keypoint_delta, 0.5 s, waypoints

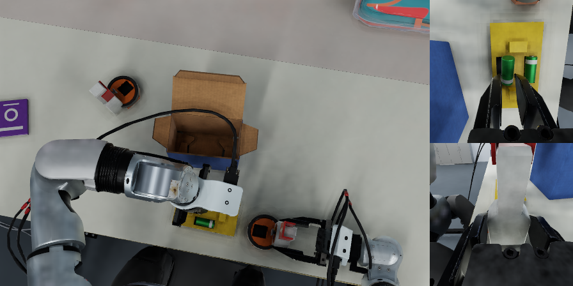R 120 859 52, -96 17 20, 21 2 98, 42. L -18 859 106, 27 96 -7, -23 -1 -97, 13. Camera 899, 0 97 25, 100 0 0

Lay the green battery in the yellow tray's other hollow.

R501503498503501512497503484 L500499502504499507500499493
